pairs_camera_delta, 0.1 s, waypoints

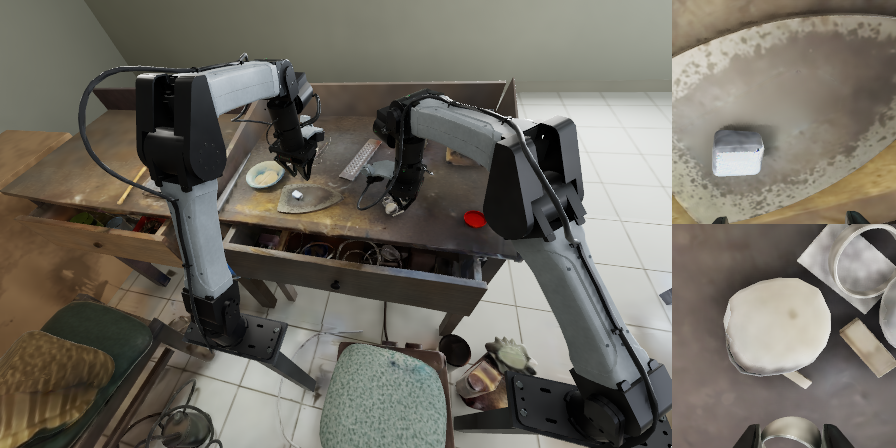R 171 -53 672, 13 62 77, 45 -73 51, 20. L -93 -132 702, 12 62 78, 88 31 -37, 38. Camera 559, -12 -61 -79

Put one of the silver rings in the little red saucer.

R: position x=+24 y=-26 z=-41 rotation rx=+2.7 ry=+7.8 rz=+10.7 grip=-20 | L: position x=+0 y=+0 z=+0 rotation rx=-0.4 ry=+0.0 rz=+0.3 grip=+1
